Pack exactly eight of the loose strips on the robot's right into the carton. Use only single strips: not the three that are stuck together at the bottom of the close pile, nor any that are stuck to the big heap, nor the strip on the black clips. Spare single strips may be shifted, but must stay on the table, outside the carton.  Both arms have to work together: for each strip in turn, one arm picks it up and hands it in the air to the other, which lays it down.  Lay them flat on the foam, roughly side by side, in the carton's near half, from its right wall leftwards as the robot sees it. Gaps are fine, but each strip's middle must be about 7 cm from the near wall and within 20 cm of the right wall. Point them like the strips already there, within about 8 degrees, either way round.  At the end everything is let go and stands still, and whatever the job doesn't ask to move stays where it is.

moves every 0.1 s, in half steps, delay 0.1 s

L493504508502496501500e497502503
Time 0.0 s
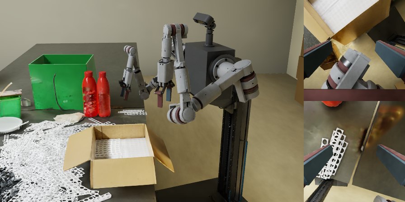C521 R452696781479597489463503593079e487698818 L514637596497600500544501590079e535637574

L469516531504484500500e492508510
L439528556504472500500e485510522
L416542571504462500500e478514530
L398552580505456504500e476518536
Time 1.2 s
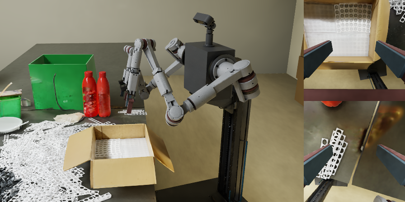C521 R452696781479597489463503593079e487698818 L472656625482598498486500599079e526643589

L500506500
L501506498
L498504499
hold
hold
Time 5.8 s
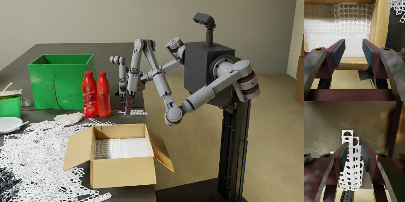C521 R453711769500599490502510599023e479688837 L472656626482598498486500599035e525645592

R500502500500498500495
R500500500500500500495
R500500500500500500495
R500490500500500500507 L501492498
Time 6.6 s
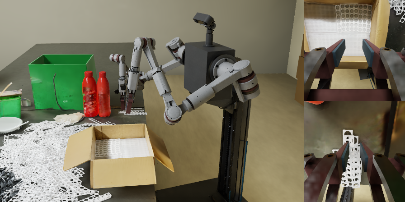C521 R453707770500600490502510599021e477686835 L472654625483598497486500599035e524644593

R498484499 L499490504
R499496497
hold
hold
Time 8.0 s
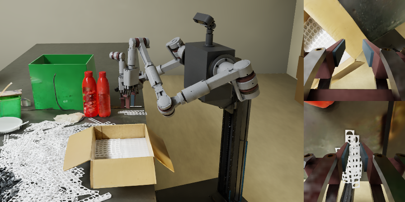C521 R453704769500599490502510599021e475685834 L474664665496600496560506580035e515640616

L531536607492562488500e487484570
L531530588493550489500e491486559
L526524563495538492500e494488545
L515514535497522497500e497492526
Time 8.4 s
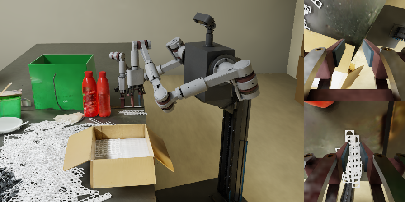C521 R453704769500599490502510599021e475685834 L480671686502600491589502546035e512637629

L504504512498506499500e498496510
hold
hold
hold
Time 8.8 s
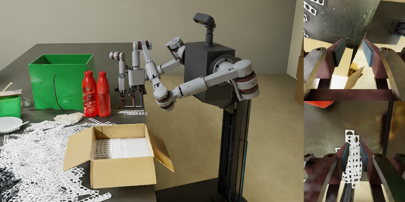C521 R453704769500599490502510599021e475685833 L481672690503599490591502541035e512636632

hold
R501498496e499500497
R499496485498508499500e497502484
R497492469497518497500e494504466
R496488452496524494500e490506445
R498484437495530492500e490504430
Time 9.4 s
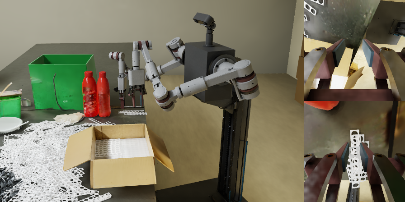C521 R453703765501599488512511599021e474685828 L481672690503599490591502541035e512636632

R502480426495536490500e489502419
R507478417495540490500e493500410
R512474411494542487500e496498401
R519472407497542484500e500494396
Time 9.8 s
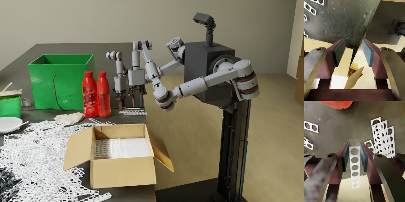C521 R453698749504599484542512590021e473686810 L481672690503599490591502541035e512636632

R526470405500542483500e504488391
R532468407500540483500e510486393
R538468409502540484500e515484397
R542468415504538482500e519480403
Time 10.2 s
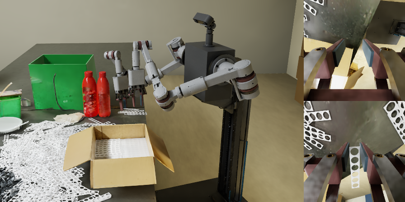C521 R459692729511598482572504570021e474683788 L481672690503599490591502541035e512636632

R545468425506532483500e521478410
R544472433507530486500e523480421
R540476442506526489500e522482434
R536480454505518491500e519484447
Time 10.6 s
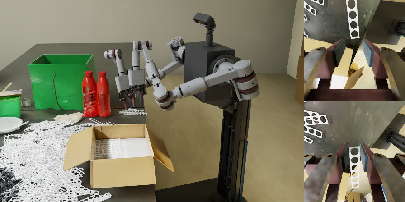C521 R468686714518597484587492548021e478679770 L481672690503599490591502541035e512636632

R529484468505514493500e516488461
R517490483501508496500e510494478
R505496493e503498492
hold
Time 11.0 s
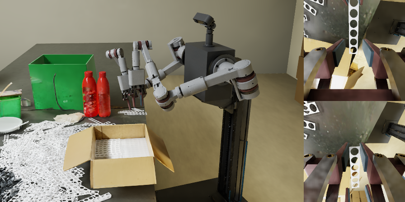C521 R473683708520597484591487540021e481677762 L481672690503599490591502541035e512636632

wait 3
L500512500
L498524499
L498526499500502500500e508540512
L498526499e509546516
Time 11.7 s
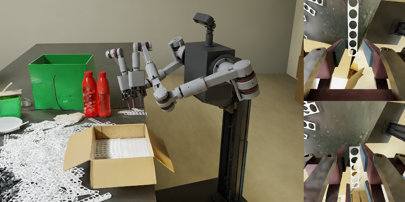C521 R473683708521597484591487540020e481677762 L481675689503599489591502540035e512638632

L500524504
L500520500
L501510498500502500483
L502502501500502500483e502510505
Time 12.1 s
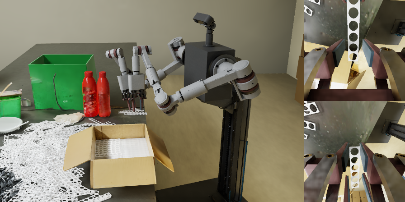C521 R473683708521597484591487540020e481677762 L480679690503599489592502539032e514644633

L500500500500500500489e502510505
hold
hold
hold
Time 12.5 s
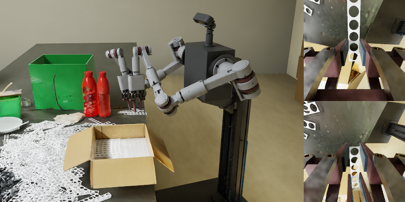C521 R473683708521597484591487540020e481677762 L480679689502599489592502539021e514645634

R500498500500500500514
R499496502500500500511
R495492507500500500507
R495490509
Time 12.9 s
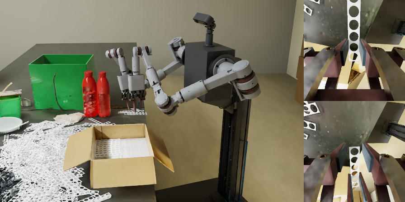C521 R472683708521597484591487540031e480676762 L480679689502599489592502539021e514645634

R495490507 Le503510510
R496490505 L500498500e503512510
R496492505
R495492507
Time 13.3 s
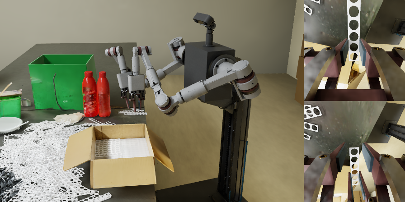C521 R471681710520597484591487539031e479675762 L480679689503599489592502539021e514646635

R496492505
R497494503
R499494504
R499494504e488494508
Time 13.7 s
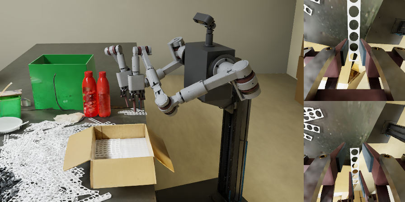C521 R471679711520597484591487539031e478674763 L480679689503599489592502539021e514646635

R497496503e488494508
R497488503 L500490500
R500478500 L500480500
R498486499 L500488500
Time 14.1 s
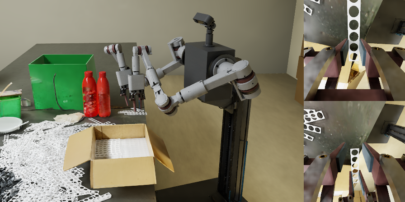C521 R470677712520597484591487539031e477673764 L481678689503599489592502539021e514646635

R500496500
hold
hold
L500502496502496501500e500504494
L495504483506486500500e503510475
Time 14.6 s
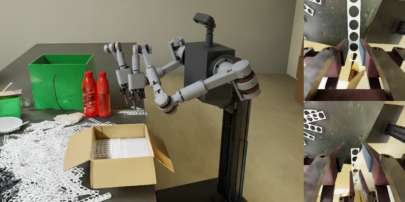C521 R470676712520597484591487539031e476672763 L480677689502599489592502540021e514645634

L494506466513472500500e507518453
L490506445517458500500e512526432
L487506431520450499500e519528415
L487502419522442499500e525530403
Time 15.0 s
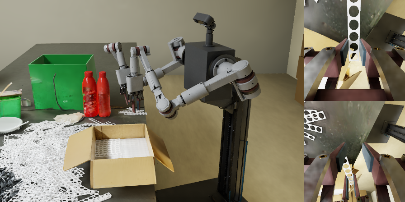C521 R470676712520597484591487539031e476672763 L479678681503600501579497561021e516649624

L490496407522436499500e534532395
L492492401524434498500e542530392
L495488398523432500500e550526393
L500482396519434501500e555520399
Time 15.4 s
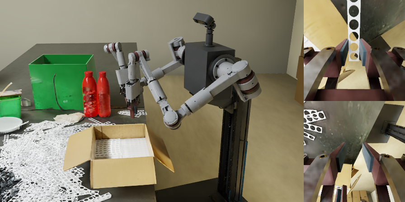C521 R470676712520597484591487539031e476672763 L477676662499598520540483590021e524655602

L504480401517442500500e555514409
L507480413515448501500e553510421
L507480428513456500500e547508436
L507484445510470502500e536504454
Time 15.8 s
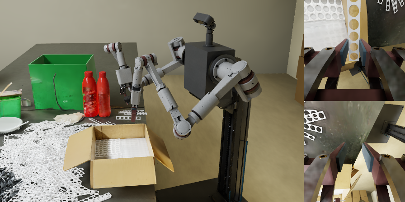C521 R470676712520597484591487539031e476672763 L478671642488595529498470595021e534658584

L505492468506484502500e522502474
L502498488502494501500e508500490
hold
hold
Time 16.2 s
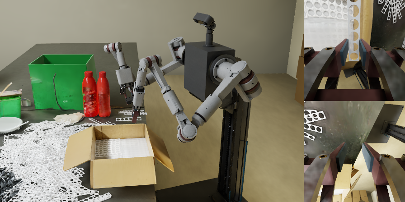C521 R470676712520597484591487539031e476672763 L478670636483594531488467594021e539659578

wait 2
R497502503500498500500e499500504
R487508512497492503500e493506519
R476518525493486508500e488516538
R466526541490482511500e485524558
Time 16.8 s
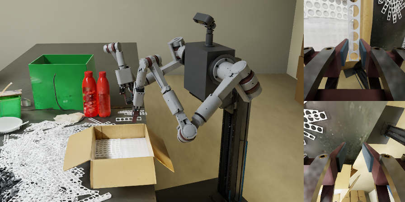C521 R468677713520597483589490544031e475673766 L478670636483594531488467594021e539659578

R459534553489476513500e482530577
R457540565490470515500e483532592
R460544575491466518500e487534604
R462546584492462521500e492534614
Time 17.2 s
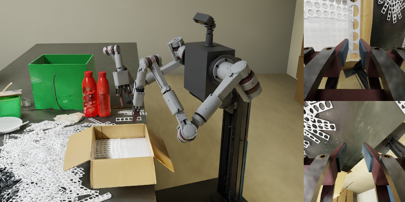C521 R460684725513597478578504563031e472679783 L478670636483594531488467594021e539659578

R469548591494458521500e500530621
R478548594497458520500e505526625
R488546596499458521500e513520626
R497542595501456520500e519514622
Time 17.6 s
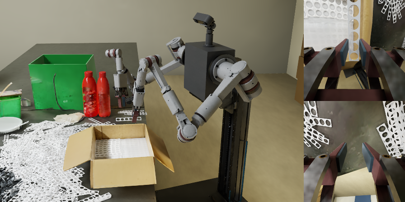C521 R455694744505597476550518585031e472685808 L478670636483594531488467594021e539659578

R503538589505458517500e520506612
R509534580505462515500e524502603
R514530571505466510500e524498590
R515524559505472508500e522496572
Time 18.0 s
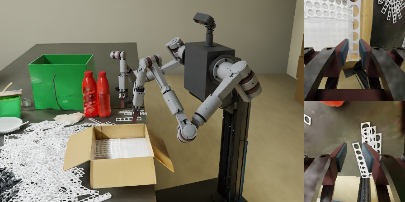C521 R456701761500598479517521596031e476687831 L478670636483594531488467594021e539659578

R512516543504478506500e517496551
R508508524503488503500e510496531
R503504510e504498512
hold
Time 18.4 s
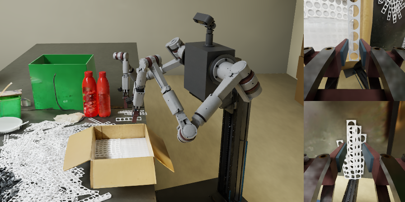C521 R458704769499598481503519598031e479686841 L478670636483594531488467594021e539659578

hold
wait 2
R500502500 L502512501
R500504500500498500500 L503524503
R500506500 L505528504
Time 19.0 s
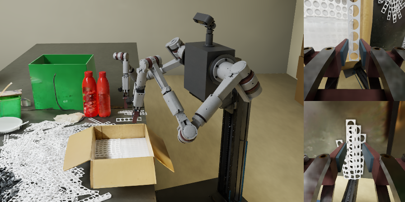C521 R458704769499598481503519598031e480686842 L479671637483593532488466593021e540660578

R500506500 L505528504
R500506500500498500500 L505528504
R500506500 L505526504
R500506500500498500500 L503526503
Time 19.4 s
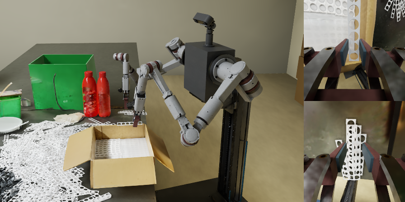C521 R458706769500598481501519598031e480686842 L479677638483593532488466593021e542664578

R500506500 L503528503
R500506500500498500500 L506530502
R500506500 L506528502
R500508500500498500500 L505528504
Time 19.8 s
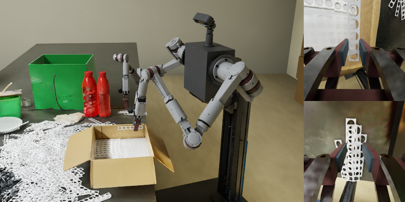C521 R458707769500598481500519598031e481687843 L480683638483593532488466593021e545668578

R500508500 L505528504
R499508502 L505528504e513508494
R500510500 L505528504e514508492
R502512501 L504528501
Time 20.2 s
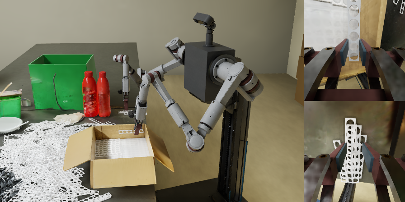C521 R458708769500598481499519598031e482687844 L481689639483593532488466593021e548671578

R502512501 L503528503
R500512500 L505528504
R500510500 L506528502
R500506500500498500484 L504516501499500497509
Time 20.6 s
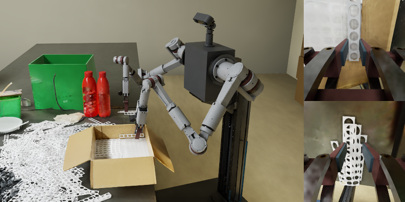C521 R458710769500598481499519598031e483688845 L482695640483593532488466593021e551674578

R500502500500498500484 L502504501499500497509
R502504501501500498489 L500498500500500500506
R503502497
hold
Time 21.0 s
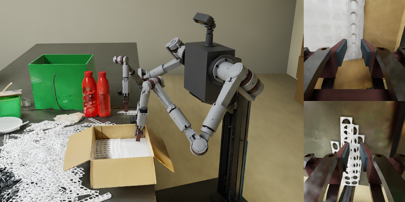C521 R458710769500598481499519598020e483687845 L482696640484594531488467594028e551675578

hold
R500500500500500500506 L497490497
L494478493
R500500500 L490474492
R500498500 L490474492
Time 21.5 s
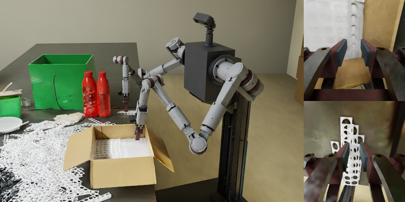C521 R458710769500598481499519598020e483687845 L482694639484594531488467594028e550673577

L493480495
L495480496
R502498501 L494478493
L494480493e493480489
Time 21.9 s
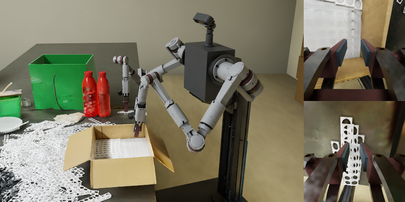C521 R458710769500598481498519598020e483687845 L480689638484594531488467594028e548670577

L495482496e495480490
L496484494
R500498500 L495486496
L495488496
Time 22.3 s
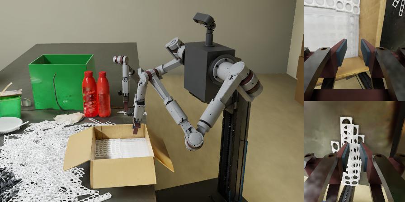C521 R458710769500598481499519598020e483687845 L479685637484594531488467594028e546667576

R500486500500500500508 L497482497500500500507
R500476500 L500474500500500500507
R499472497 L499470502499500502505
R498472499 L498472499
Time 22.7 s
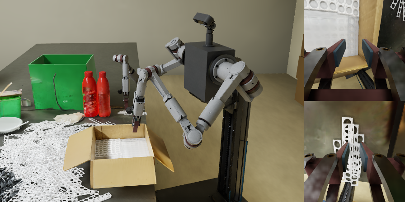C521 R459707769501598481499519598020e481686844 L479681636484594531487467594034e544664575

R498478499 L498480499
R499490497 L500490500
hold
hold
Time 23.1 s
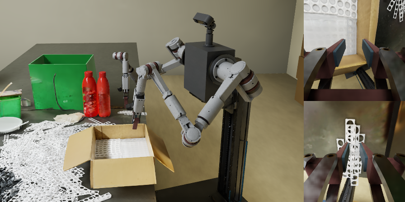C521 R458704769501598481499519598020e479685842 L479678636484594531488467594034e543662576

hold
L499500502500502500500e497500503
L496500505497508501500e490498509
L491502512493516502500e480494520
L487502517489526502500e470490529
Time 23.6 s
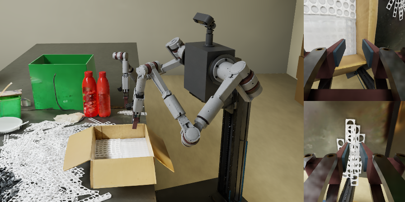C521 R458704769501598481499519598020e479685842 L478678637484594530492469595034e541662577

L486500520484532503500e462486539
L484498526482538504500e457482548
L482494532480544503500e452478555
L482490532476546502500e450472560
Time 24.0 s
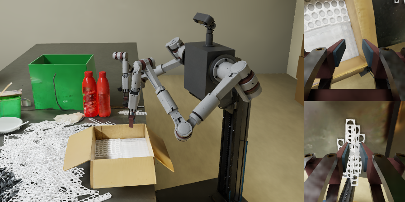C521 R458704769501598481499519598020e479685842 L475678641489597521519481596034e534658586

L483486534474550501500e450470567
L486482538475554499500e452466572
L488476538473554498500e455464575
L488470538471554498500e459460577
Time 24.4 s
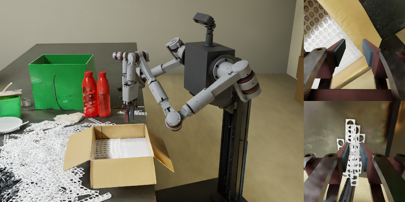C521 R458704769501598481499519598020e479685842 L472675648494600504555500583034e523652600

L490466539472554496500e463458576
L493464536472550494500e468458576
L498462533472546494500e474460571
L501460532472542494500e479462567
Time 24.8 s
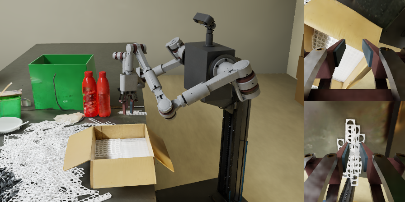C521 R458704769501598481499519598020e479685842 L470668655496599484584512553034e516643616

L500460528475536493500e483464562
L502464524479532492500e489468553
L502470522483526494500e493476542
L503478516489516496500e495482530
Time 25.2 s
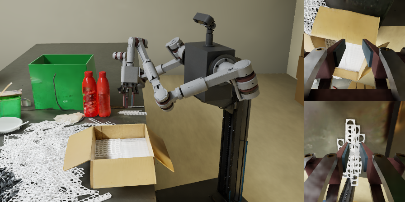C521 R458704769501598481499519598020e479685842 L470660660494595468595514527034e512636628

L503488510494510498500e498490516
L500494504e500496506
hold
hold
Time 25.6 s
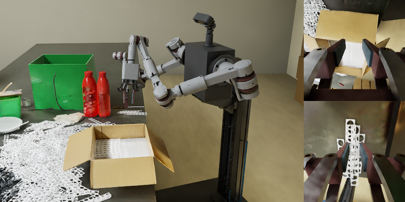C521 R458704769501598481499519598020e479685842 L471658662494593465597514520034e512634631

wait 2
R498500495500502500500e500502496
R491496478496510500500e495504479
R484488451492520499500e490508458
R478482428491528497500e483508432
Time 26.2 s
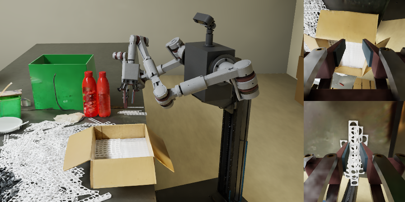C521 R457703766500598479504521598020e478686838 L471657662494593465597514520034e512634631

R475474407487534495500e481510412
R474468390484540492500e485508396
R479462377483544489500e488504383
R487458369482546485500e491498373
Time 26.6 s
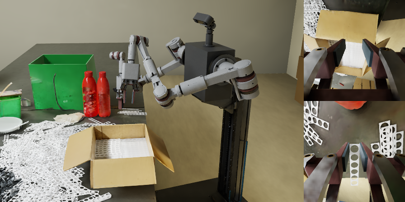C521 R451697745497595470534529589020e475687819 L471657662494593465597514520034e512634631

R496454362483546483500e499492365
R507450360484546481500e506486362
R517448361485546477500e514480364
R526448367487544476500e523474368
